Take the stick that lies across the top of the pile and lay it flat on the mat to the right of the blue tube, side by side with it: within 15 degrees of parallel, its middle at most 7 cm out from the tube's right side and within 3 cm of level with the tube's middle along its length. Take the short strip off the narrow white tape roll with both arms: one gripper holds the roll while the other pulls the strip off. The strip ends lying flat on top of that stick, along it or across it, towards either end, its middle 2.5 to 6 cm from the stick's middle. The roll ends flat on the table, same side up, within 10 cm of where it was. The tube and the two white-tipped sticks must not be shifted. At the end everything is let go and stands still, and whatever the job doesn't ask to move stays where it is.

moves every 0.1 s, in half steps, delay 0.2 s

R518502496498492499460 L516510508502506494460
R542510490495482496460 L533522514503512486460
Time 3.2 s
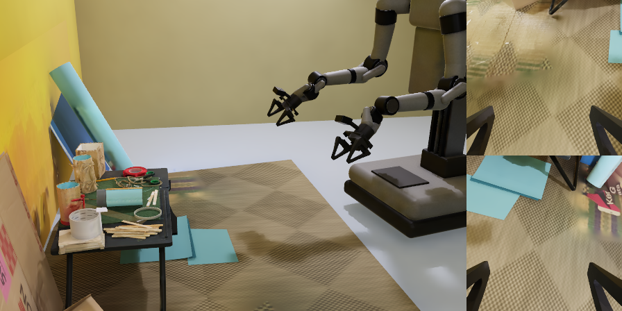C520 R541653780426566486465481592089e655600813 L588649648433563460465521591089e696599700

R567518486494472493460 L553536524506520477460
R584532486495468492478 L564546530508522473466
R563526491496478494495 L546532519504516482482
R559522490494478493500 L546532519506516483494
R568516483491470495500 L552534528508520478500
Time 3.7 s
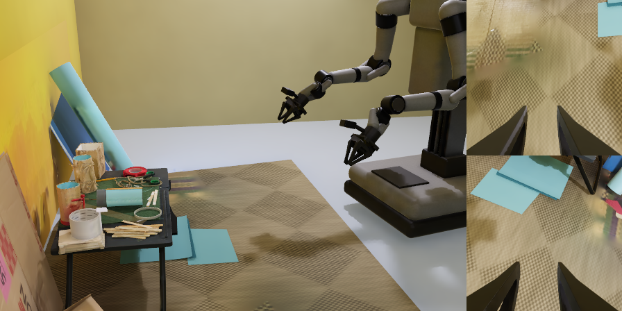C520 R552654778431567471450484585033e662601822 L596654652438572470479521595024e702599696

R554510488495476496500 L544528519505516481500
R564524494496478494500 L549532518505516481500
R572518484492472493500 L554534527508520479500
R560516488494478493500 L547530522506516483500
R560520493496478494500 L551532519505516481500
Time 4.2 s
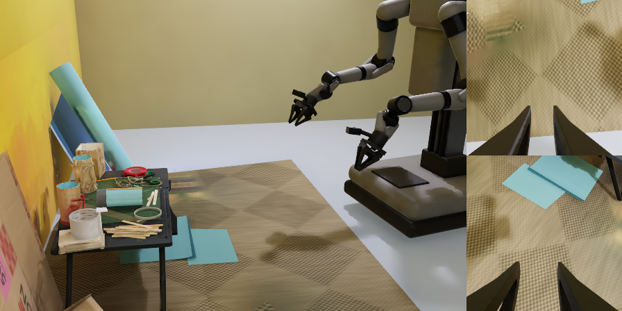C520 R564656775440566455433490573033e668599831 L606661658446582483496518598021e708596691

R569512485493470495500 L556534527506520477500
R559514490495476496500 L544526519505516481500
R559518496496478494500 L545524512504514482500
R564512490493474495500 L550528521506518479500
R553512494495480496500 L548526516505516481500
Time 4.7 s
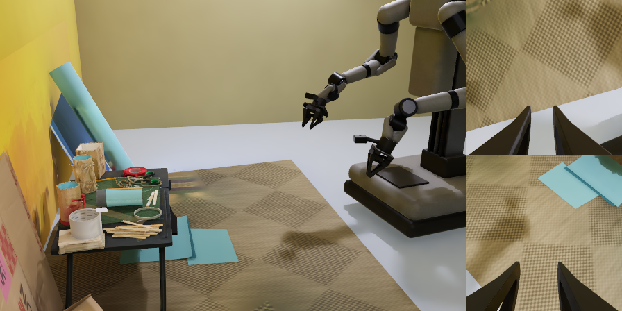C520 R578659773454566441418495558033e674596840 L617669664457590494513512598021e713592685

R542512496496486494500 L541522509502514484500
R532506495495488496500 L537518505501512485500
R527504495496490499500 L537520505501512485500
R525506496497492497500 L535520504503508486500
R521504495499494497500 L524514498502506490500
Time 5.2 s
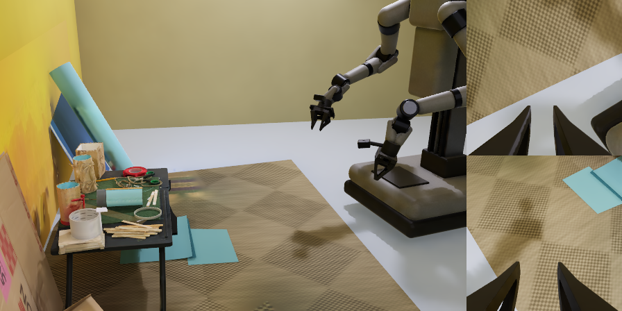C520 R588661771464565433411498545033e676593844 L626675670469595503527505596021e715589681

R512502496 L518508498501506492500
R508502496 L520508499500504494500
R507502498 L522510499500504494500
R507504498 L522512499501504492500
R507504498 L520512503501506492500
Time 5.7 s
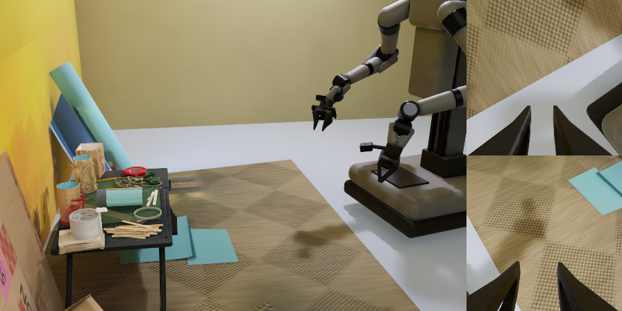C520 R590661771467565431410499543033e676593845 L630677671475597506532502595021e715587680

R505502498 L517510500500506494500
R503502499 L511504493
L507502492
L507502494
L506502496
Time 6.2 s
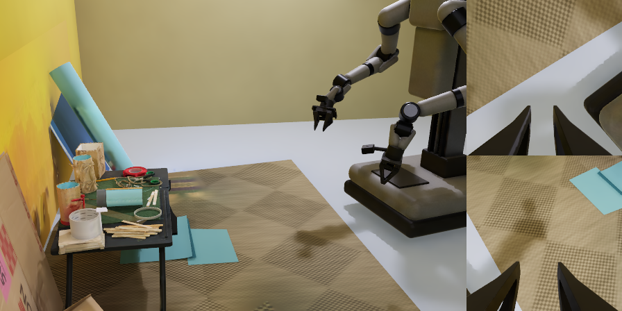C520 R590661771467565431409499542033e676593845 L633679672479597508535500594021e715586679

L506502496
L506502496
L503502497
hold
hold
hold
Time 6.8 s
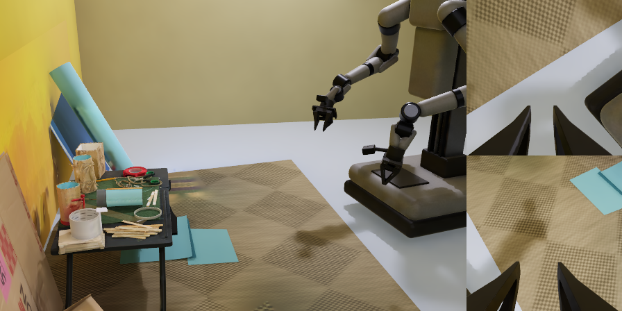C520 R590661771467565431409499542033e676593845 L634679672480598508535500594021e714586679

hold
B505500500
B510500499
B515500499
B518500498
B519500498
B519501498
B519501498
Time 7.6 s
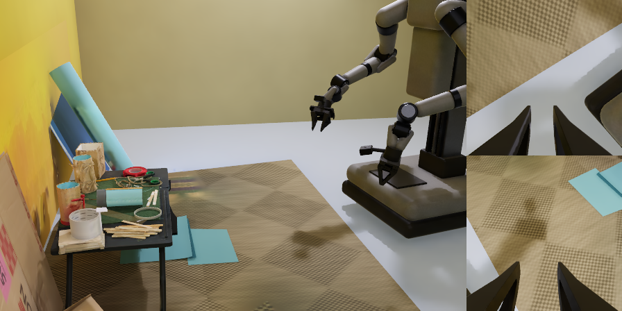C520 R587661770467565431409499542033e673593844 L631679671480598508536500593021e711586677

B519501498
B519501497
B519500497
B519500497
B519500498
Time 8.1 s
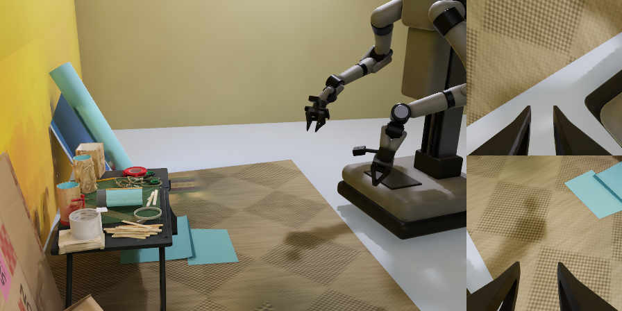C520 R581661768467565431410499543033e668593842 L624679669480598508536500593021e705586675

B519501498
B519501498
B519500497
B519500497
B519500497
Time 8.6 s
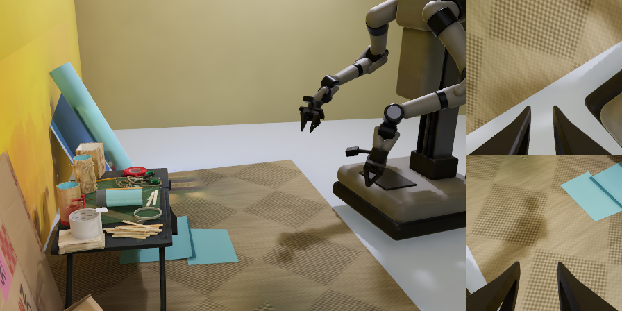C520 R576661767466565431410499543033e663593840 L618679667480598508537500593021e699586673

B519500498
B519500498
B519500498
B519500497
B519500497
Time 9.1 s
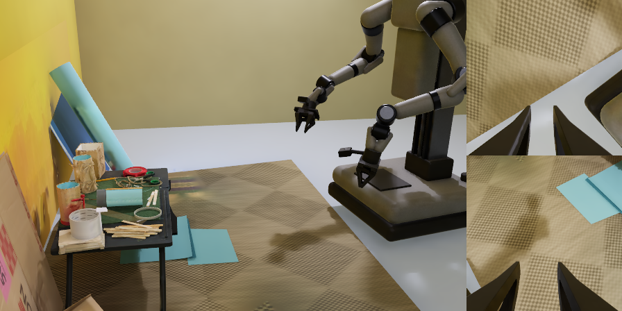C520 R570661765466565432410499544033e657593838 L611679665480598508537500593021e692586671

B519500497
B519500498
B519500498
B519500498
B519500498
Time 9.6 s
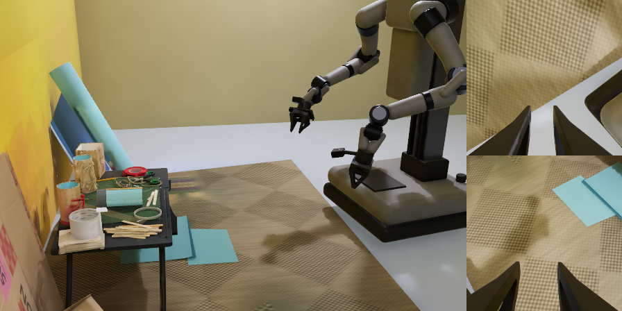C520 R564661764465565432411499545033e652593836 L605679664480598508538500593021e686586669

B519500497
B519500497
B519500497
B519500498
B519499498
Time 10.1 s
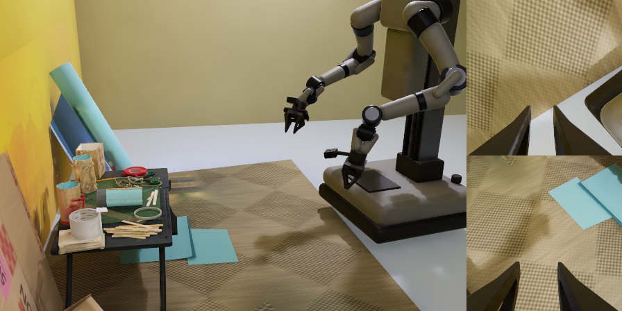C520 R558661763465565432411499545033e647593834 L598679662480598509539500592021e679586666

B519499498
B519499498
B519499497
B519500497
B519500497
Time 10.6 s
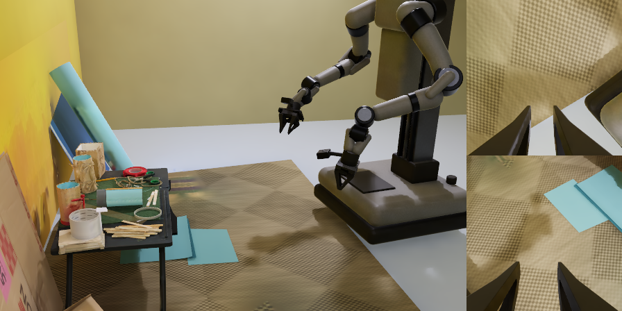C520 R552661761465565432411499546033e641593832 L592679660480598509539500592021e673586664

B519500497
B519500498
B520499498
B520499498
B520499498
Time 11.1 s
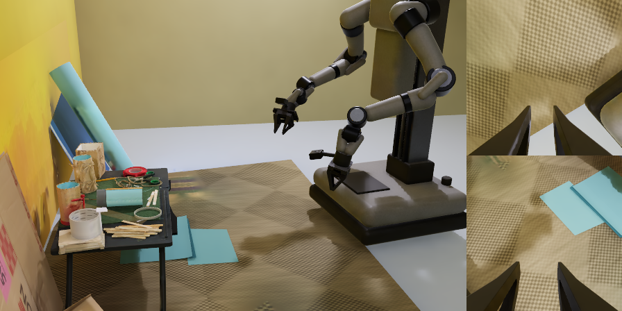C520 R546661760464565433411499546033e636593830 L585679659480598509540500592021e666586662

B519499497
B519500497
B519500497
B519500498
B519500498
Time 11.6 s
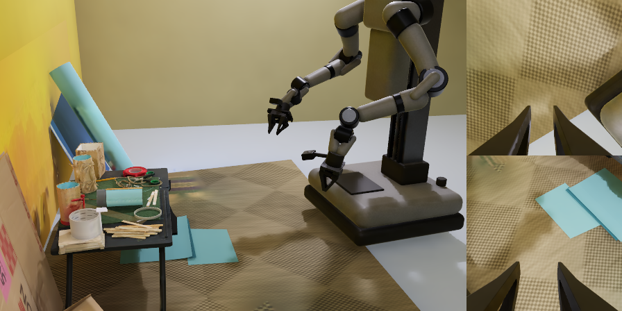C520 R540661759464565433412499547033e630593829 L579679657480598509540500592021e660586660

B519499498
B519499497
B519499497
B519499498
B519500498
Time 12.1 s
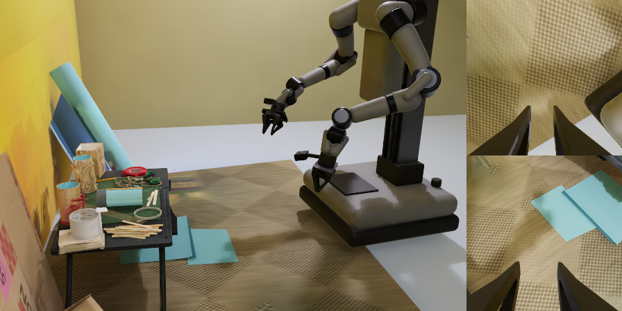C520 R534661758463565433412499547033e625593827 L572679656480598509541500591021e653586658

B519500498
B519500497
B519500497
B519499497
B519499498
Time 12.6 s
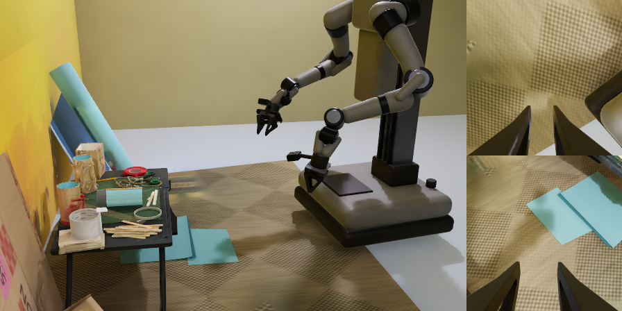C520 R529661756463565433412499548033e619593825 L566679655480598509541500591021e647586656

B519499498
B519499497
B519500497
B519500497
B519500498
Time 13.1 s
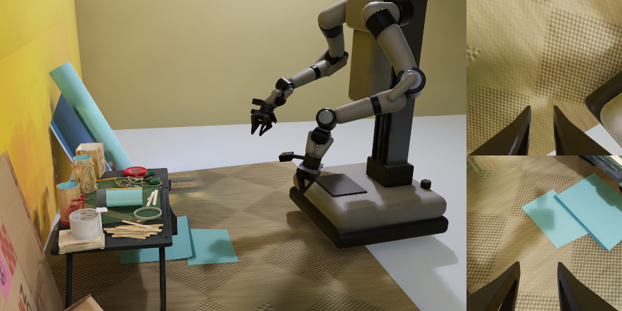C520 R523661755462565434413499549033e614593823 L559679653480598509542500591021e640586655

B519500498
B519499498
B519499497
B519499497
B519499498
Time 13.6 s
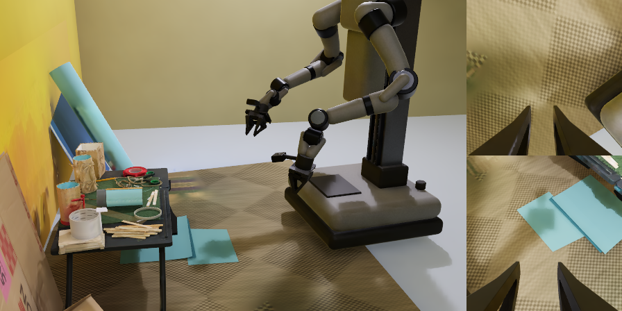C520 R517661754462565434413499549033e608593822 L553679652481598509543500591021e634586653

B519500498
B519500497
B519500497
B519500498
B519499498
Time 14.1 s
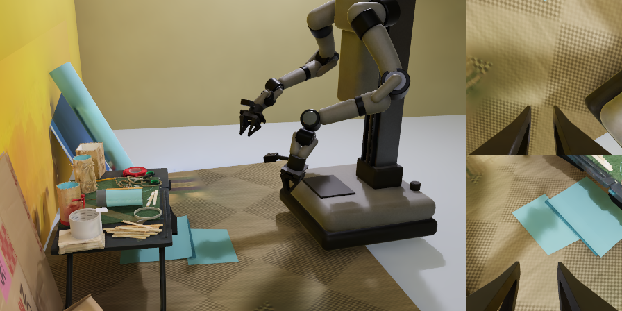C520 R511661753462565434413499550033e603593820 L546679651481598510543500590021e627586651

B519499498
B519499497
B520499497
B520500497
B520500498
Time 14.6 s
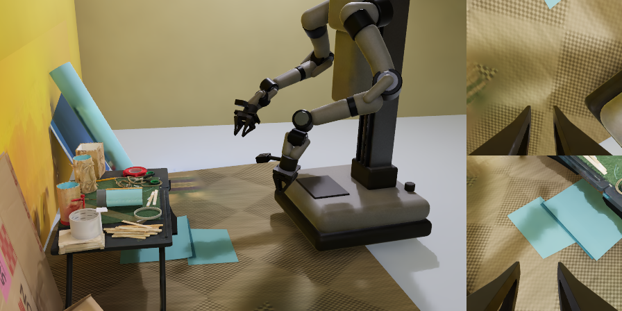C520 R505661752461565434414499550033e597593819 L539679650481598510544500590021e620586649

B519500498
B519500498
B519499498
B519499497
B519499497
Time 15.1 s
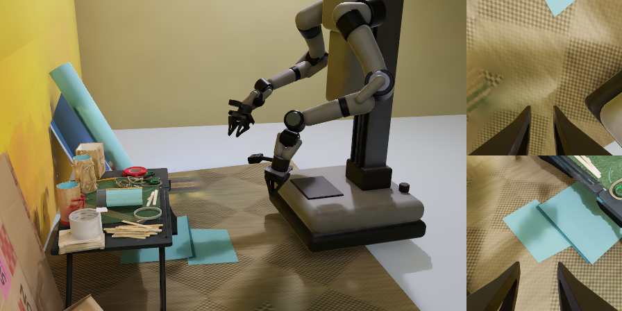C520 R499661751461565435414499551033e592593817 L533679648481598510544500590021e614586647

B519499497
B519500497
B519500498
B519500498
B519500498
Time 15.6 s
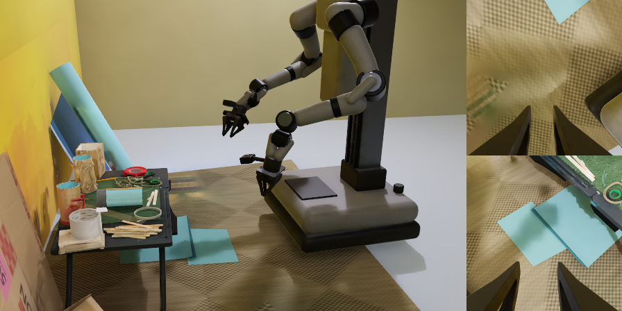C520 R493661750460565435414499551033e586593816 L526679647481598510545500589021e607586646

B519499498
B519499497
B519499497
B519500497
B519500498
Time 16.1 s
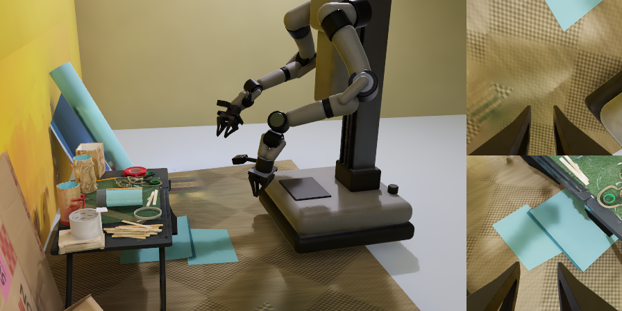C520 R487661749460565435414499552033e581593814 L520679646481598510545500589021e601586644

B519500498
B519499498
B519499498
B519499497
B519500497
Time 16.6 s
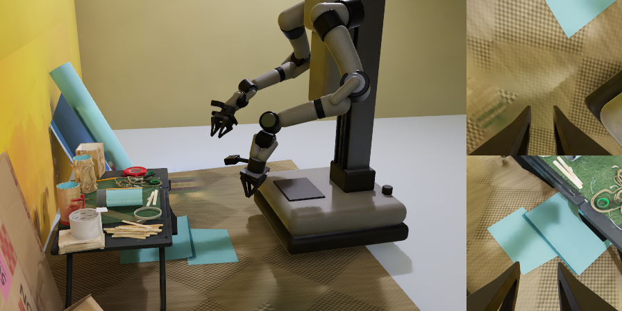C520 R482661749460565435415499552033e576593813 L514679645481598510546500589021e595586643

B519500498
B519500498
B520500498
B520499497
B520499497
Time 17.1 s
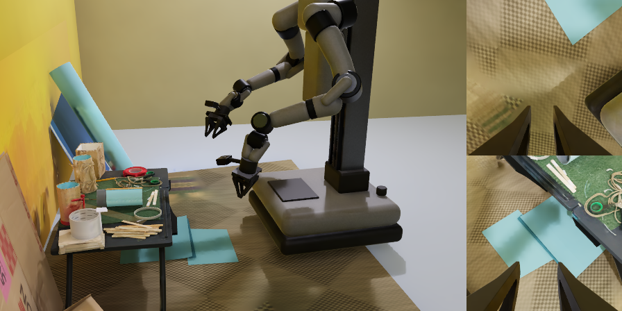C520 R475661748459565436415499553033e570593811 L506679644481598510546500589021e587586641

B519499497
B519500497
B519500498
B519500498
B519499498
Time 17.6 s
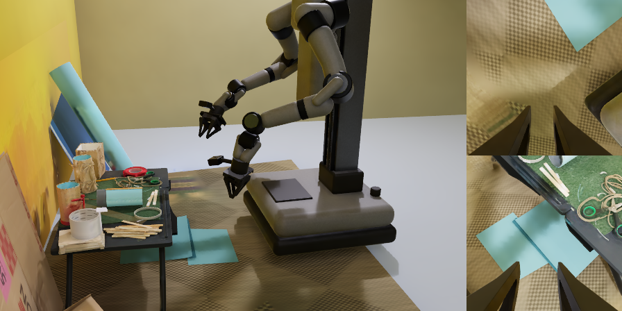C520 R469661747459565436416499554033e564593810 L500679643481598510547500588021e580586640

B519499497
B519499497
B519500497
B519500498
B519500498
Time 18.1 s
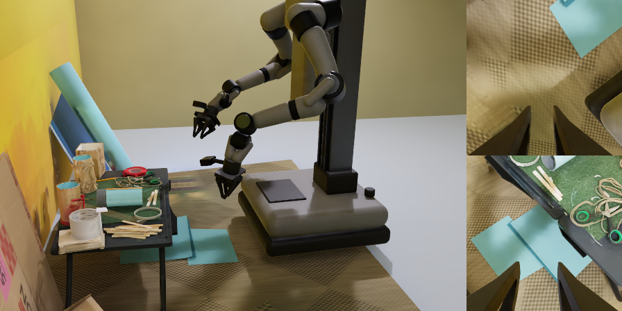C520 R463661746458565436416499554033e558593809 L493679642481598511548500588021e574586638

B519500498
B519499498
B519499497
B519499497
B519500497
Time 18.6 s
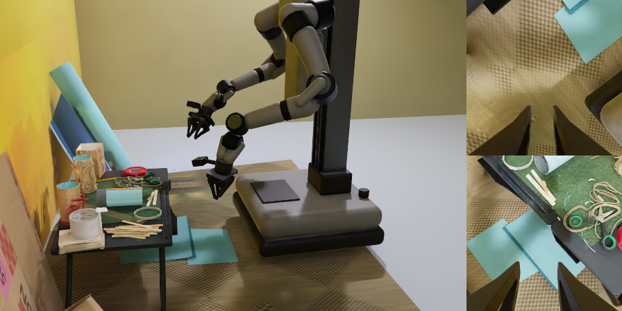C520 R457661745458565436416499555033e553593807 L486679641481598511548500588021e567586637

B519500498
B519500498
B519499498
B519499497
B519499497
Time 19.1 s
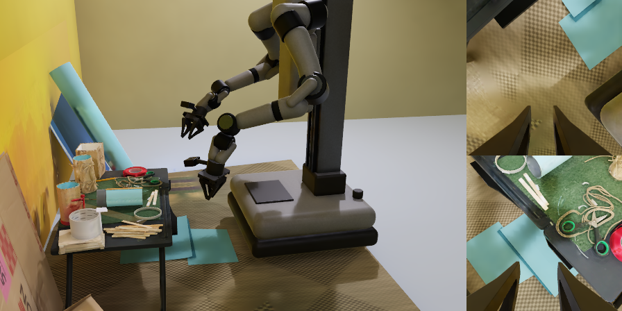C520 R451661745457565437417499555033e547593806 L480679640481598511549500587021e561586635

B520500497
B520500498
B520500498
B519500498
B519499497
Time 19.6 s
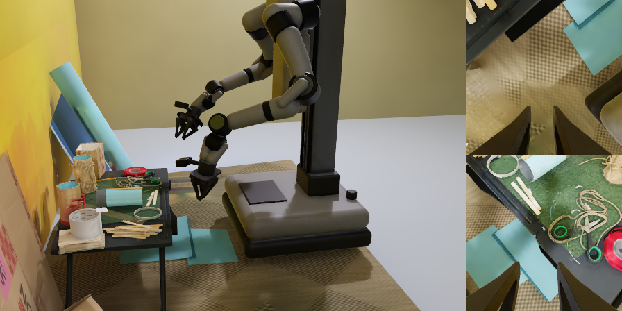C520 R445661744457565437417499556033e542593805 L473679640481598511549500587021e554586634

B519499497
B519499498
B519500498
B519500498
B519500497
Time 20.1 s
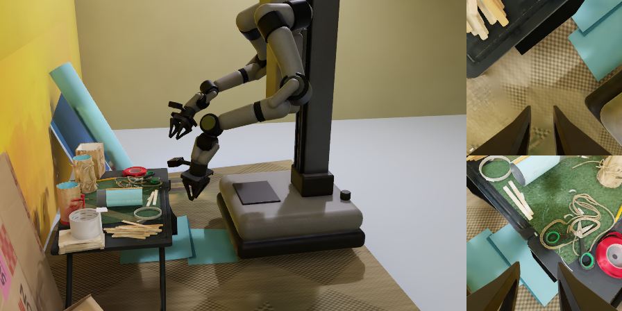C520 R439661744457565437417499556033e536593804 L466679639481598511550500587021e547586633

B519500497
B519499497
B519499498
B519499498
B519500498
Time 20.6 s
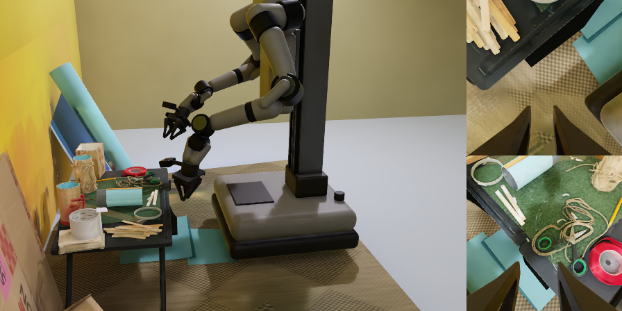C520 R433661743456565437418499557033e530593802 L460679638481598511550500586021e540586632

B519500497
B519500497
B519500497
B519499498
B520499498
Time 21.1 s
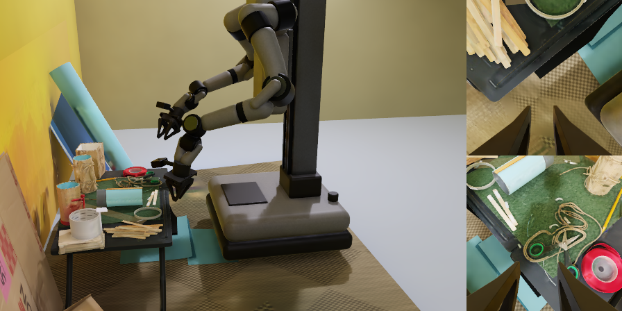C520 R427661743456565438418499557033e525593801 L453679637482598511551500586021e534586630

B520499498
B520500498
B519500497
B519500497
B519500497
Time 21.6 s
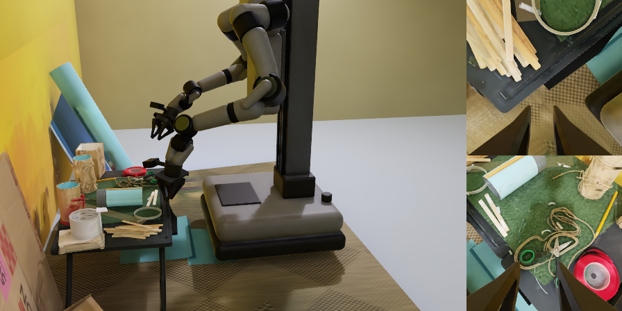C520 R421661742456565438418499558033e519593800 L446679637482598511551500586021e527586629

B519499498
B519499498
B519499498
B519500497
B519500497
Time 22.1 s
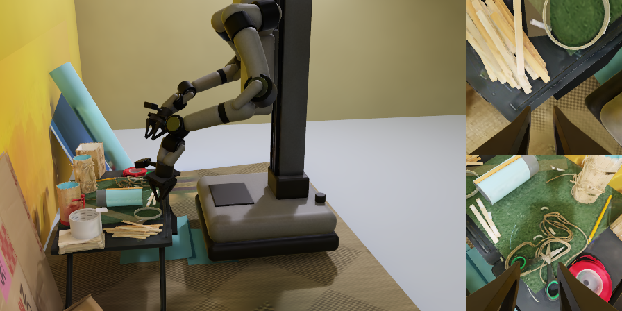C520 R415661742455565438419499558033e513593799 L440679636482598512552500585021e520586628

B519500498
B519500498
B519499498
B514499498
B509499498
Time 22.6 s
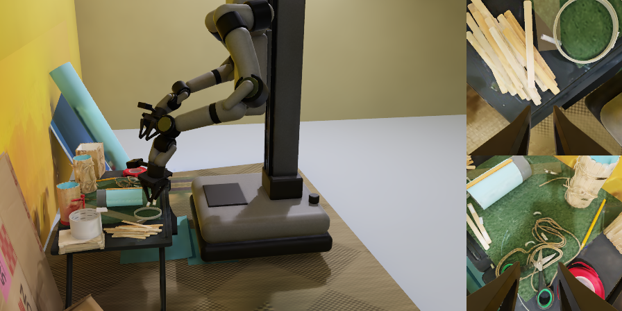C520 R409661741455565439419499559033e508593798 L433679636482598512553500585021e514586627

hold
hold
hold
hold
L481520507499498496500
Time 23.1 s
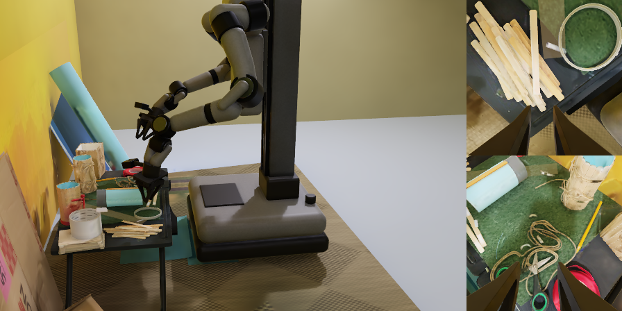C520 R407661741455565439419499559033e505593798 L430679635482598512553500585021e510586628

L464542512495496493500
L449552524497496493500
L449544528
L458536521500498498500
L467530519
L475520518500500498500
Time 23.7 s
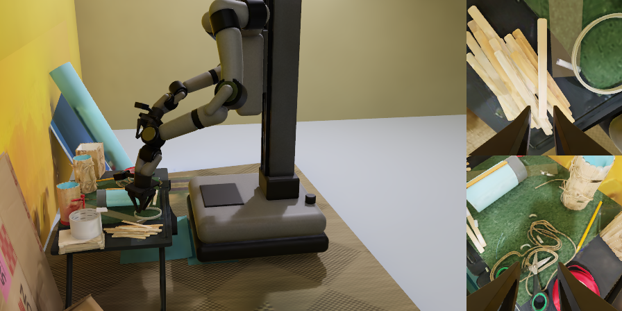C520 R407661741455565439419499559033e505593798 L423690636487599507550501586021e498590636

L484518514
L489518506
L493518505
L495516505
L491512505
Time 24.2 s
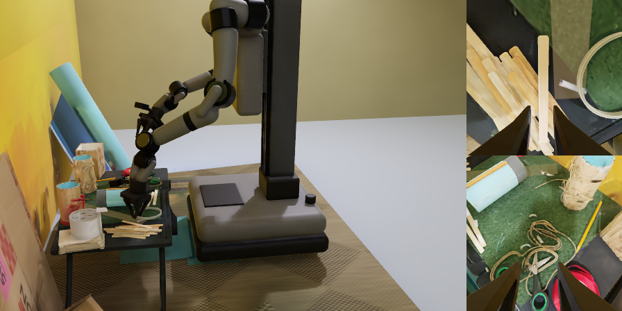C520 R407661741455565439419499559033e505593798 L420696638488599506550500586021e490591643

L491512505
L493512505
L493510505
L493504503
L494498501
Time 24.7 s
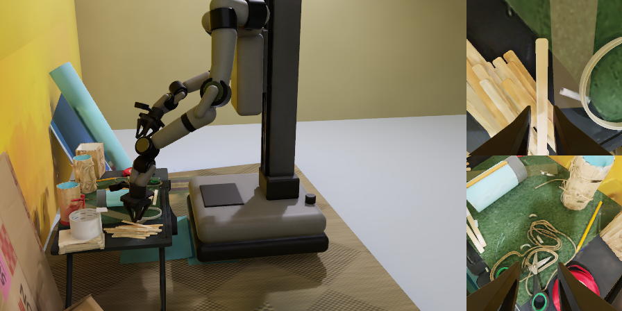C520 R407661741455565439419499559033e505593798 L419700639489599507550500586021e487591646

L494496501
L496498501
hold
L494502501
L489506502
L491508505
L495510507
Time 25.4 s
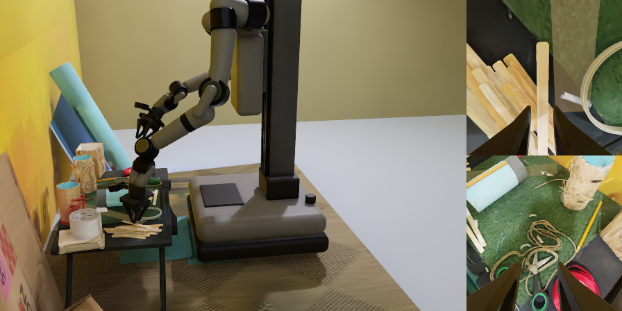C520 R407661741455565439419499559033e505593798 L418701639488599507550500586021e485591647

L499510506
L500508502
L500506502
L500506500
L500508502
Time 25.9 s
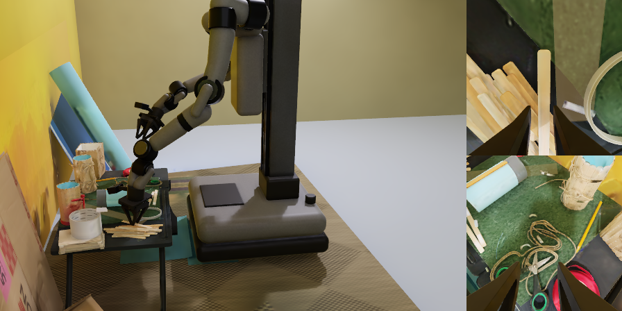C520 R407661741455565439419499559033e505593798 L417703639488599507550500587021e482591650

L502508502
L501508504
L503510505
L505512505
L500500500
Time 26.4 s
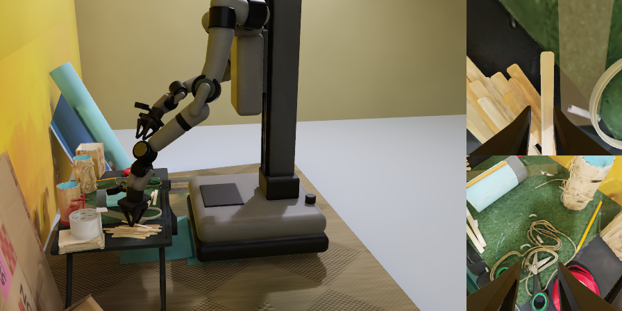C520 R407661741455565439419499559033e505593798 L416704639487599506550501587021e479590652

L500500500500500500500
hold
L502502498
L502502498500500500495
L502502498500500500495
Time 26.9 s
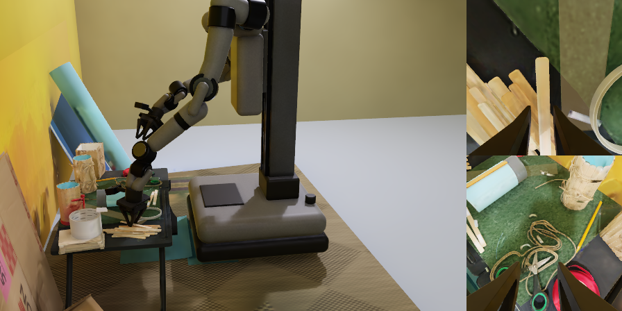C520 R407661741454565439419499559033e505593798 L415704639487599507550501586021e477589653

L502502498500500500493
L504504501500500500494
L504504501500500500494
L506504499
L504496501
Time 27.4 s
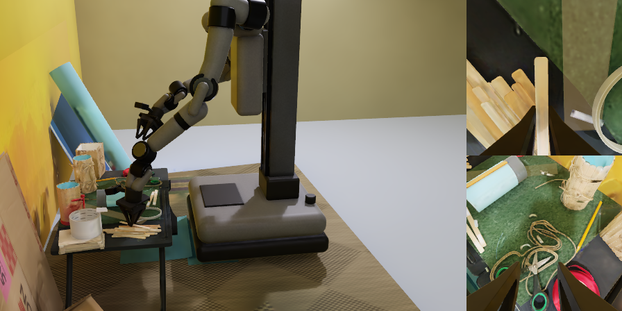C520 R407661741454565439419499559033e505593798 L415704639486599506550501586011e478589653

L504490503
L500476498
L498464488
L496450487
L500442490
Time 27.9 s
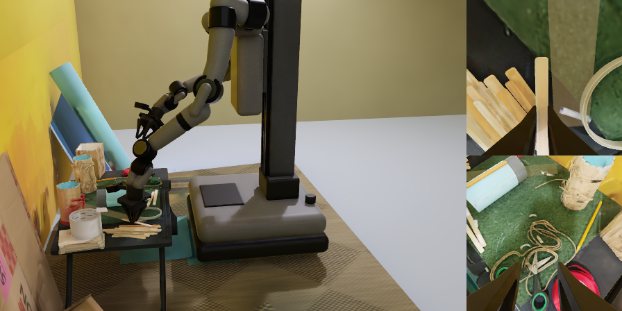C520 R407661741454565439419499559033e505593798 L416701641487599508551500586010e482590649

L501462492
L501486492
L505500497
hold
hold
